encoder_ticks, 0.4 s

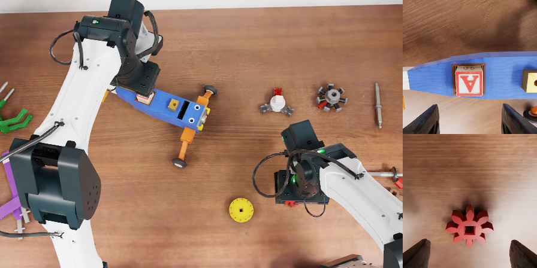R joints 16 82 40 -48 1 18, 198 -193 42, 0 0 -100, -5 -100 0, 65. L joints -12 118 110 -71 2 11, 429 151 160, 16 -7 -98, -39 -92 0, 52. Camera 24 20 904, 36 0 -93, -3 -100 -1
2225,2983,2504,1500,2055,2256,65,1909,3390,3296,1237,2067,2174,52

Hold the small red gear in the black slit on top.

2223,3010,2476,1554,2056,2253,65,1909,3390,3296,1237,2067,2174,52
